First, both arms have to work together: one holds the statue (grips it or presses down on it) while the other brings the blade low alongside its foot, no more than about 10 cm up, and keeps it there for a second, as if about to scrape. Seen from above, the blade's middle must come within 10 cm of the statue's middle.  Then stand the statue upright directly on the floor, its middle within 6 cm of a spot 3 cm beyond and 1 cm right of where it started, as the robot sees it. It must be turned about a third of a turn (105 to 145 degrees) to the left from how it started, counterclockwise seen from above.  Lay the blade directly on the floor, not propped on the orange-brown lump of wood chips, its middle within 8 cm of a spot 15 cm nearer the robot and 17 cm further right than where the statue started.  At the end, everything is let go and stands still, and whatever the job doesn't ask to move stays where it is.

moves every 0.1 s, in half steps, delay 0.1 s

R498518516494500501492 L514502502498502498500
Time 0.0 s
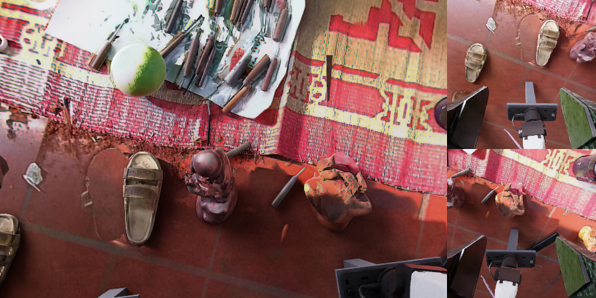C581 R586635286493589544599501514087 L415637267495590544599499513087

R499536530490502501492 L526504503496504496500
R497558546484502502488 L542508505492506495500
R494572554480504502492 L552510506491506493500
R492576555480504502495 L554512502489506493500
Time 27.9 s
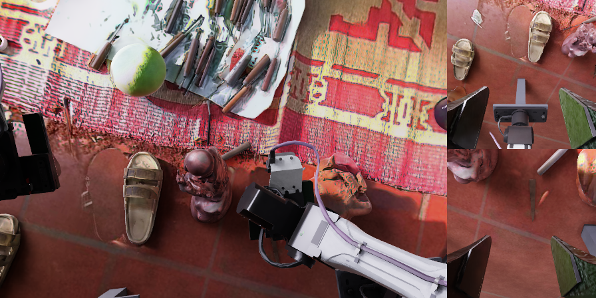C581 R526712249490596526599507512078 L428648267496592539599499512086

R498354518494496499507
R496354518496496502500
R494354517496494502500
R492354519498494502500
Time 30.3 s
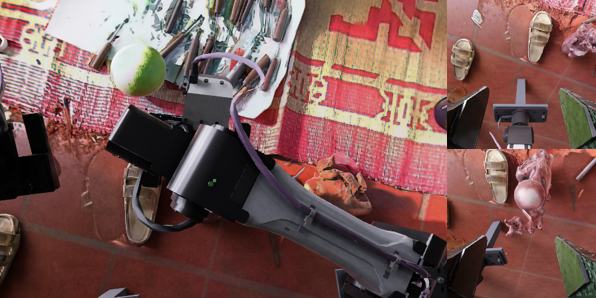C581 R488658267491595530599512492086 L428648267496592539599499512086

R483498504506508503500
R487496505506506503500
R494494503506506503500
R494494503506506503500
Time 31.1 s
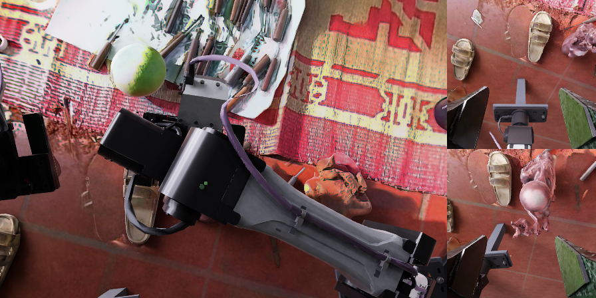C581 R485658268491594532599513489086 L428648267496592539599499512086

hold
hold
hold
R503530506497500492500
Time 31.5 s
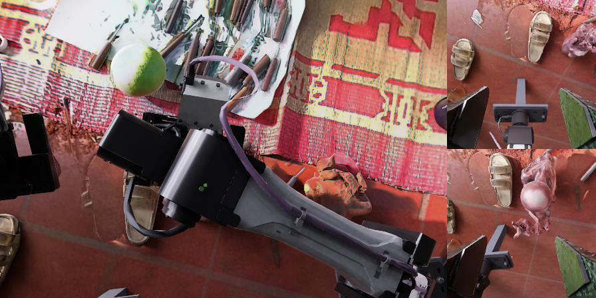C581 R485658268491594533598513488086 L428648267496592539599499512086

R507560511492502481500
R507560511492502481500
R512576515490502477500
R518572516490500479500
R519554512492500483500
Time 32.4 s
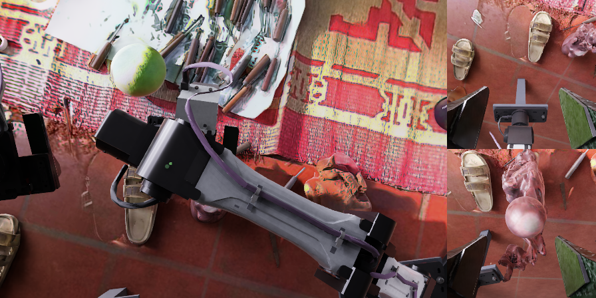C581 R487674269507596526599496486086 L428648267496592539599499512086

R506538517497498494500
R506534515496498496500
R508534515496498496500
R506534515496498496500
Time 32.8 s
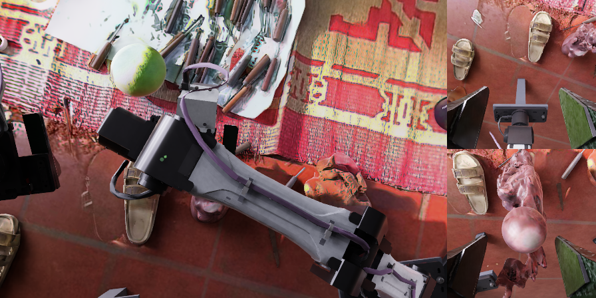C581 R488679270510596524599493486086 L428648267496592539599499512086

R506532515496498496500
R507532513497496494500
R509534513497496494500
R509530511496498496500
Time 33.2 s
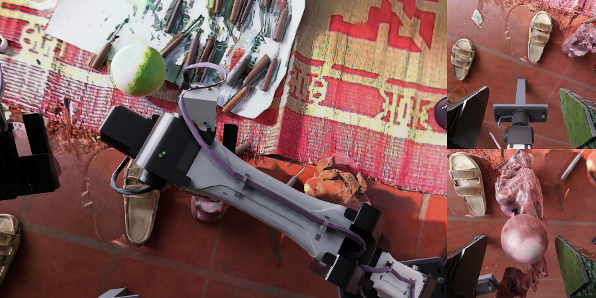C581 R488681271512596524599491486086 L428648267496592539599499512086

R509524511
R507518511
R505514511
R505514509
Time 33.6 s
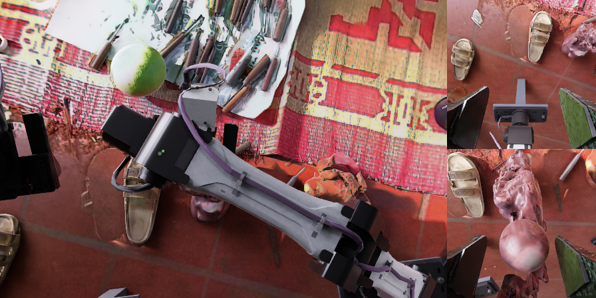C581 R489683271513596523599490486086 L428648267496592539599499512086

R505512507
R504508504
R500506500
hold
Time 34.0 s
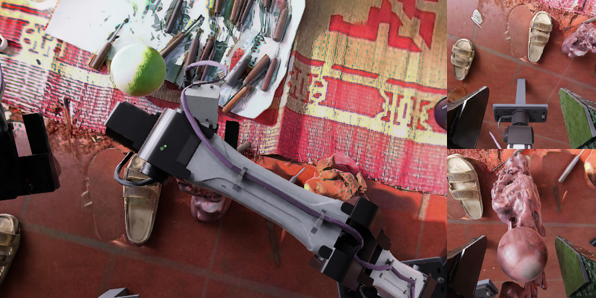C581 R490684273513596523599490487086 L428648267496592539599499512086

hold
hold
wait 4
R500502498498500500460
R500502498498500500460
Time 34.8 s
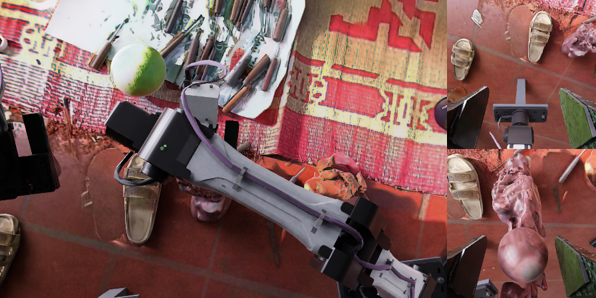C581 R489685273513596523599490487078 L428648267496592539599499512086

R500502498498500500460
R498502500500500500460
R498502500500500500460
R498502500500500500460
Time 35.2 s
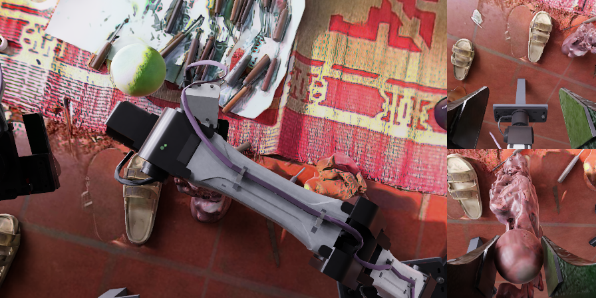C581 R490685273514596523599489487051 L428648267496592539599499512086

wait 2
R500494498
R502488496
R507478489
R512468481
R519458472
R524448464
R526442461
R527434457
R525434456
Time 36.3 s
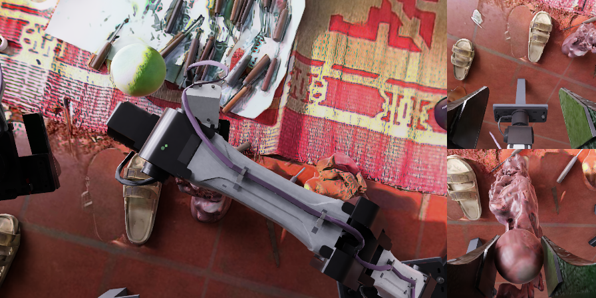C581 R490685273514596523598489487050 L428648267496592539599499512086

R525434456
R525434458
R525434458
R525434458
R525434458
R524436460
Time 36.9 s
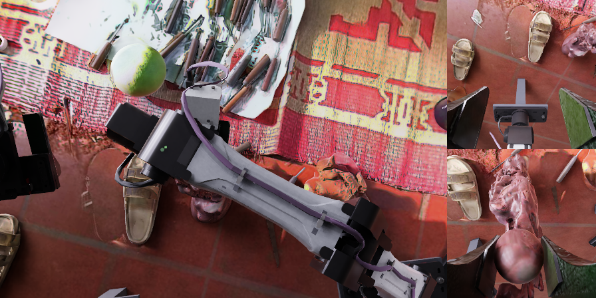C581 R490684272515596524598488486050 L428648267496592539599499512086

R528438469
R526442479
R525446489
R523450496
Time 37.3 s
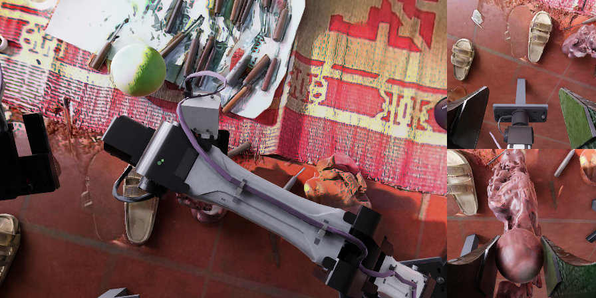C581 R491683268516596522598487487049 L428648267496592539599499512086

R520450498
R520452500
R522456504
R521462506
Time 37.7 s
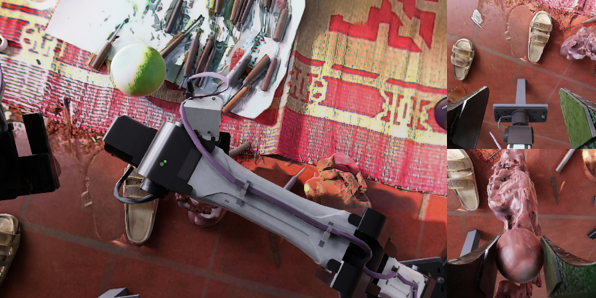C581 R491681266513597520599489487049 L428648267496592539599499512086

R521470506
R519480506505500494490
R515488506503498494490
R514494504503498494490
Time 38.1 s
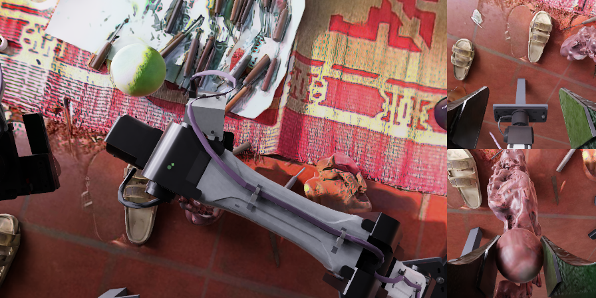C581 R491677266512597521599491487049 L428648267496592539599499512086

R512496503
R508496501
R506496501
R504496500
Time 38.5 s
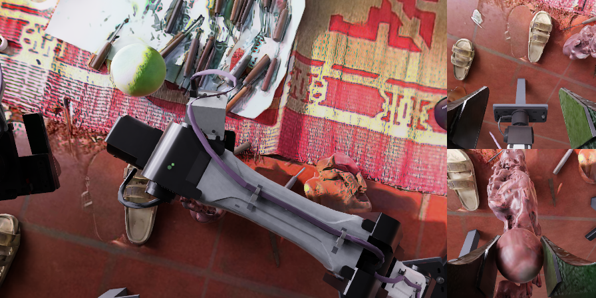C581 R492677267513597523599490488049 L428648267496592539599499512086

R504498498
R506498499
R506500499
R506500499
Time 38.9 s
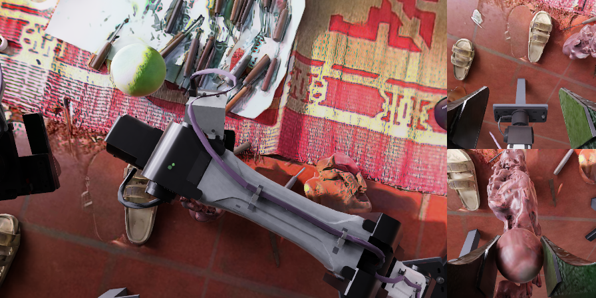C581 R492677267513597523599490488049 L428648267496592539599499512086

R506500499498498496490
R506500497498494496490
R506498497498484496490
R506498497498476496490
R506498499498464498490
R506496501500454498490
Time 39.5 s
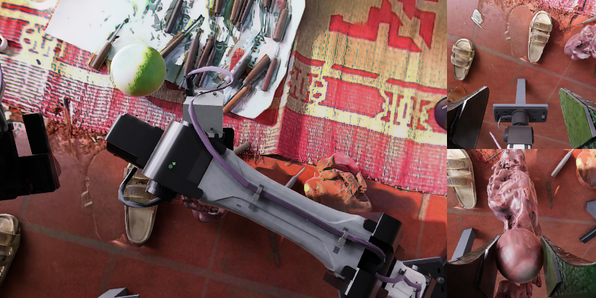C581 R493676267512597523599489495049 L428648267496592539599499512086

R504500500500446500490
R498508504500442502490
R487518509500440504490
R474528515501438506490
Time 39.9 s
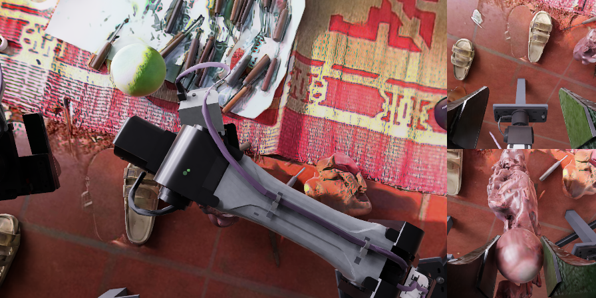C581 R498672265510597524597485519049 L428648267496592539599499512086

R464532520503438512490
R459532524502438514490
R455530525504438517490
R457526527504438519490
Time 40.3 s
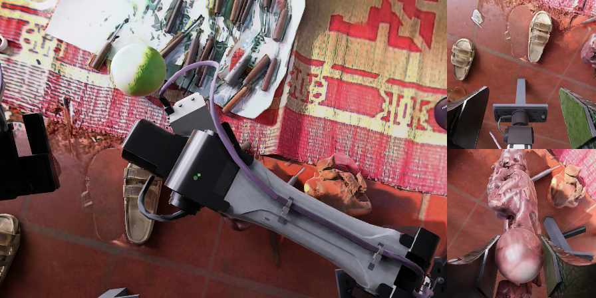C581 R501672265506597522587484546049 L428648267496592539599499512086

R459528528506436517490
R459528528506436517490
R457528529506436517490
R457528527506438517490
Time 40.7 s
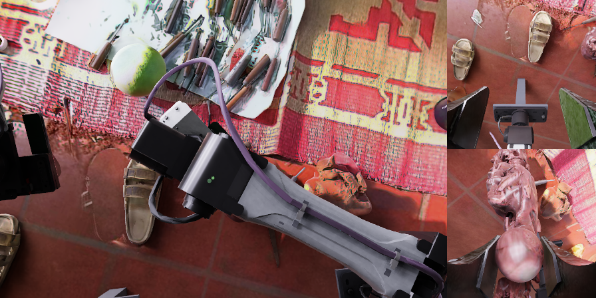C581 R502672265498598520570487570049 L428648267496592539599499512086

R455526527504438519490
R453526527506438519490
R451524529506438521490
R446524530508438523490
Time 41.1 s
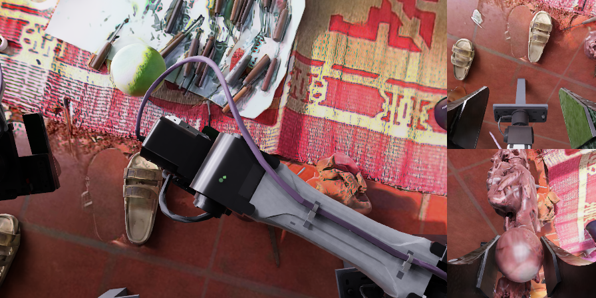C581 R504672265494599515547489587049 L428648267496592539599499512086

R444524532508438523490
R442524532507438525490
R440526532507438525490
R440526530505438525490
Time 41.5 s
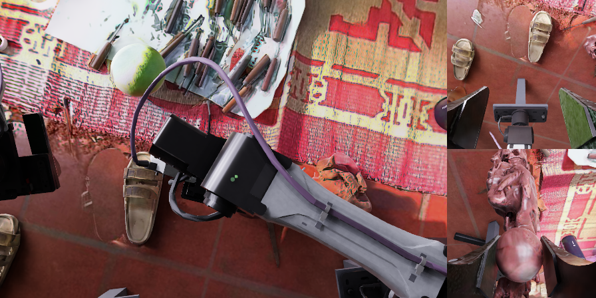C581 R506672265490599511521492598049 L428648267496592539599499512086

R441526528505438525490
R439526525505436525490
R439526525503438525490
R439524523503440525490
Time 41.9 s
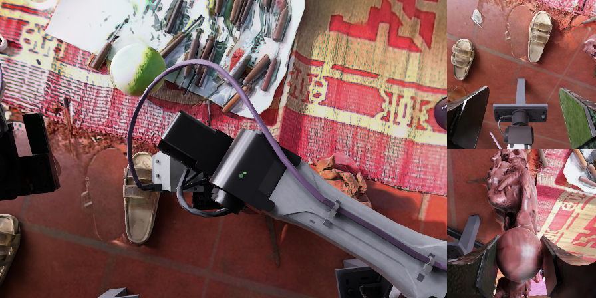C581 R507672266486599505492494599049 L428648267496592539599499512086

R439524523503446525490
R441524520503452525490
R444524518504464523490
R446524516502474522490
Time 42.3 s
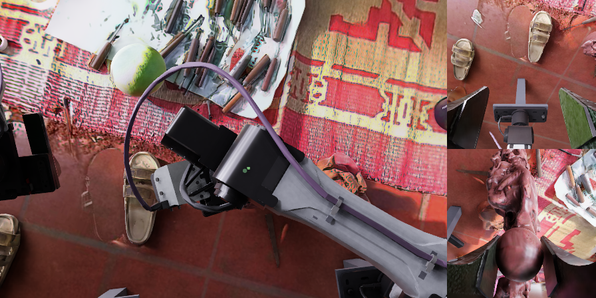C581 R506672267484599500467494594049 L428648267496592539599499512086

R446524514502484520490
R446524514502490522490
R446524514502494522490
R444524514502496522490
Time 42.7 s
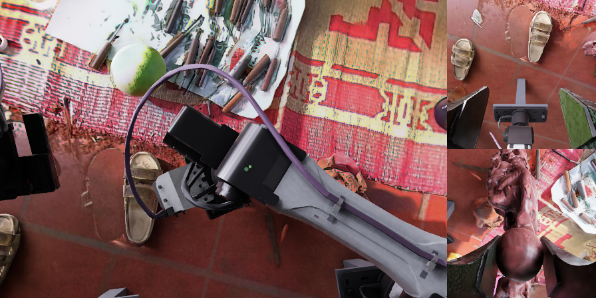C581 R506672267484599499460495591049 L428648267496592539599499512086

R444524516502498522490
R444520516502500522490
R441516520504500523490
R443510524508500523490
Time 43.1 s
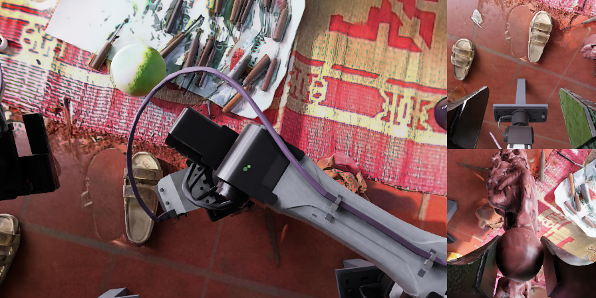C581 R506674266484599495458498591049 L428648267496592539599499512086

R447508526510502521490
R451506529510502517490
R459502526510502515490
R465502522509502513490
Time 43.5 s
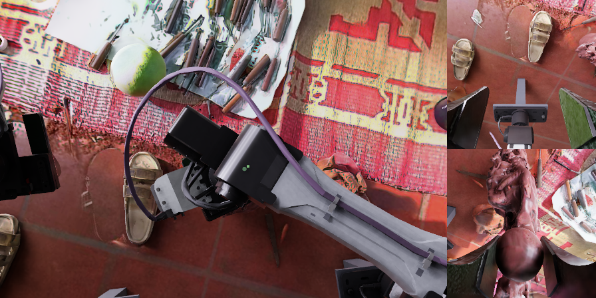C581 R504675267480598496458496591049 L428648267496592539599499512086

R472502517507502509490
R478504514503502506490
R485504510
R489504507
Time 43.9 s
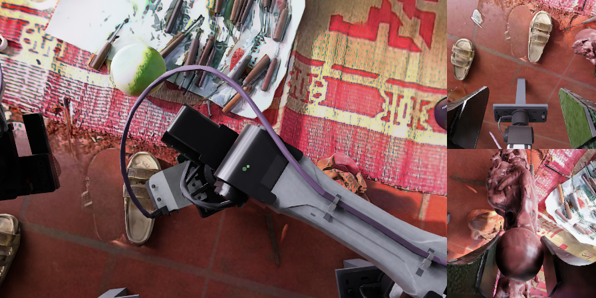C581 R501674268476597498459492591049 L428648267496592539599499512086

R491504505
R493502505
R493498505
R494496503
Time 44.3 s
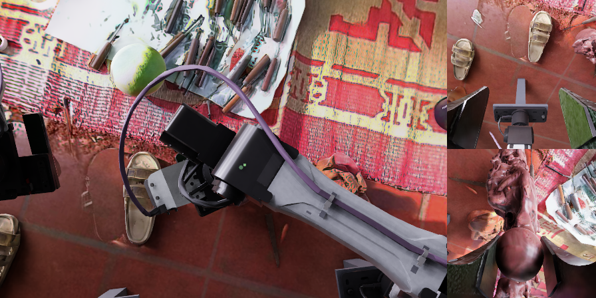C581 R501676268477597498460492591049 L428648267496592539599499512086

R494494503
R496494504
R496494504
R496494502
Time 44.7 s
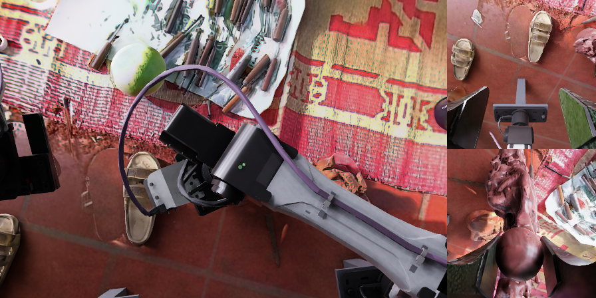C581 R500676269476597498460492591049 L428648267496592539599499512086

R498494502
R498494500
R500496500
hold
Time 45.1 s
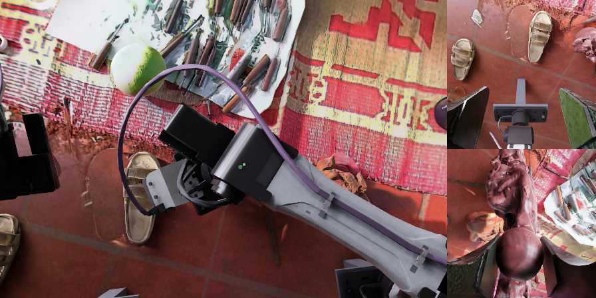C581 R500675269475597498460491591049 L428648267496592539599499512086

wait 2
R510506503
R517514506
R523522507
R525532507
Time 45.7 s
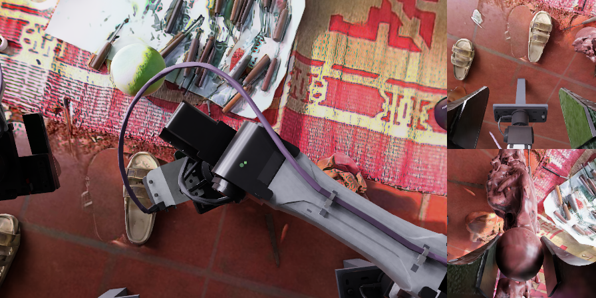C581 R500675270475597498461491591049 L428648267496592539599499512086

R522540500
R519540496
R513534491
R511528493
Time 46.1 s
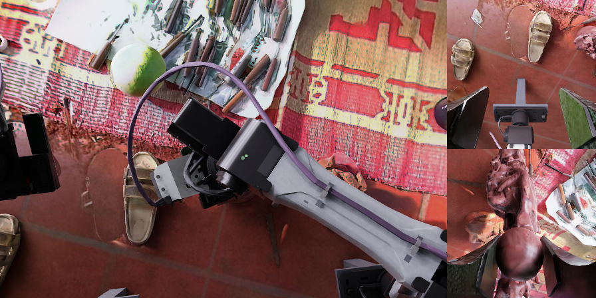C581 R502681271476597498461492592049 L428648267496592539599499512086

R515534494
R523542492503496494490
R523540488505498490490
R524540485506498487490
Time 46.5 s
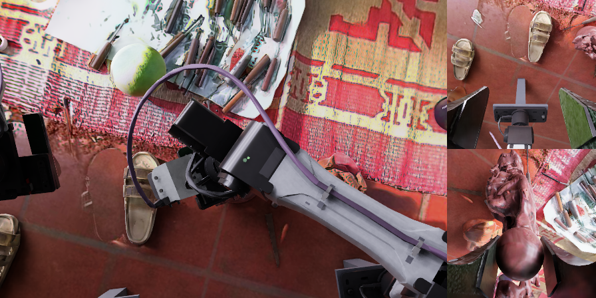C581 R499682271470595497461491591049 L428648267496592539599499512086

R519540476510498483490
R516538468515500477490
R521536474513502477490
R523534476512504479490
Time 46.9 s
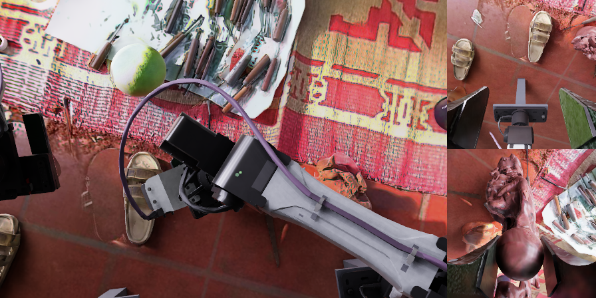C581 R496683267471596499458488590049 L428648267496592539599499512086

R522530480512506479490
R518530480512506481490
R516530480512504481490
R514528481512504481490
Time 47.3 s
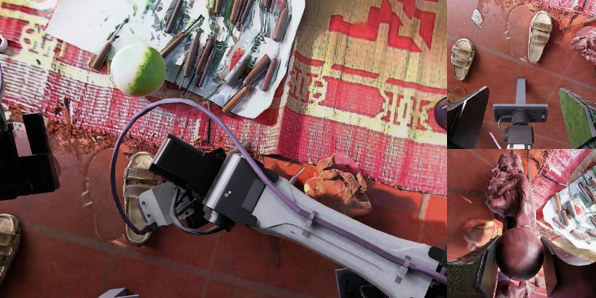C581 R495683264475597503459486590049 L428648267496592539599499512086

R516528486512504481490
R515528490512504481490
R519526494512504481490
R518526498512504483490
